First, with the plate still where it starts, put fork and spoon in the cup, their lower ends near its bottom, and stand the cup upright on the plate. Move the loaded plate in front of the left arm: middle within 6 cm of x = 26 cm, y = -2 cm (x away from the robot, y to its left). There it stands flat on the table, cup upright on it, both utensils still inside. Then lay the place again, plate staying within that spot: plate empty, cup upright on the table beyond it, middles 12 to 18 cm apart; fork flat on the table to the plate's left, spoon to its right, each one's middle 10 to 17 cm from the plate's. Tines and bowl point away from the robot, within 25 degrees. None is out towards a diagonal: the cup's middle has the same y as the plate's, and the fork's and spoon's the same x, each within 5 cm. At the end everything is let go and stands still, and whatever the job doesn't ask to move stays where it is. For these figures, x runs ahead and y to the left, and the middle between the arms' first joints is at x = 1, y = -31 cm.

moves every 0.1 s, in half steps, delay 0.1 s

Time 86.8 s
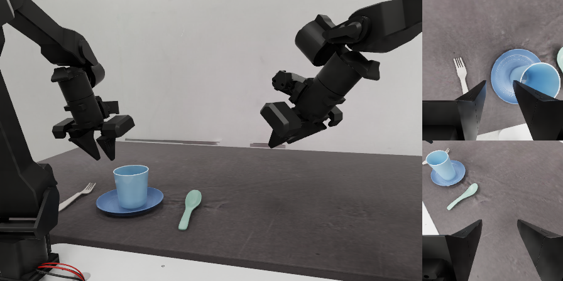C512 R535533392460576550577498564052 L441547412520594527592492461038

L530486462517510493500
L516492477509506496500
L506498491
hold
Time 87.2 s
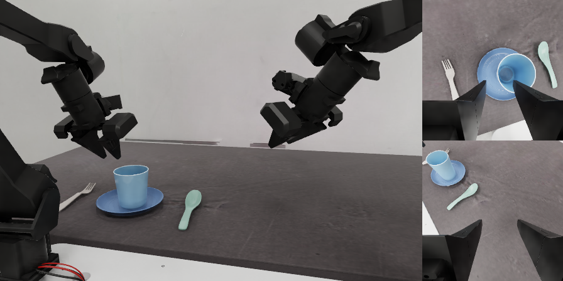C512 R535533392460576550577498564052 L446544406525590535589493455038

hold
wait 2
L505512503
L506522509
L506528511
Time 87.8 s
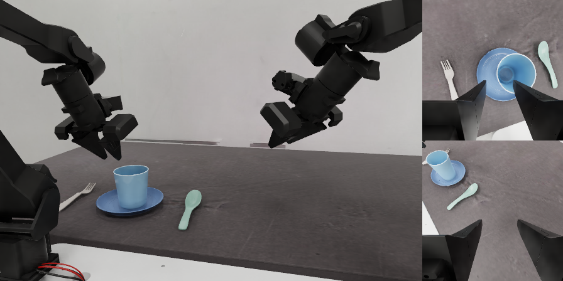C512 R535533392460576550577498564052 L447546406526590535588493454038

L506528511
L503520508
L503518508500498500495
L503520508500498500495
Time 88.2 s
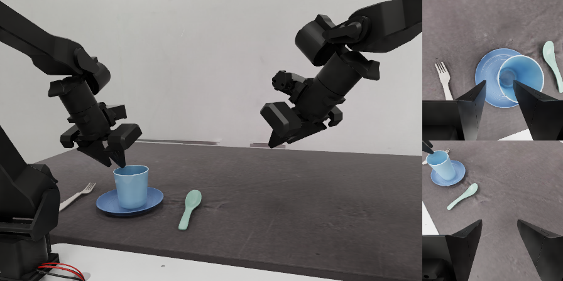C512 R535533392460576550577498564052 L448550408526590535589493454036

L505524507
L506522509
L503520508
L501516506
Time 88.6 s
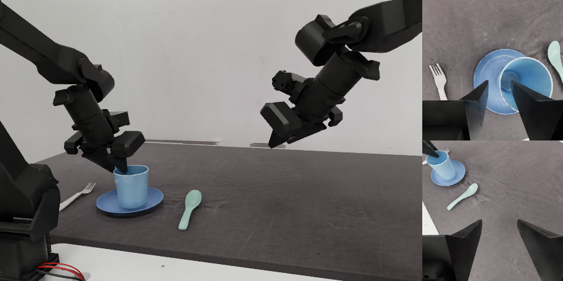C512 R535533392460576550577498564052 L449554409525590535589493454032

L501508504500498500467
L500502502500498500467
L500500500500500500481
L500500500500500500495
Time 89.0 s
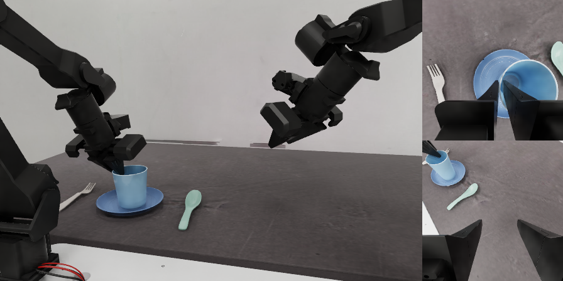C512 R535533392460576550577498564052 L449556410525590536589493455004

L498502500500500500495
L500502500500500500495
L500488500
L500476500
L500468500
L500470500
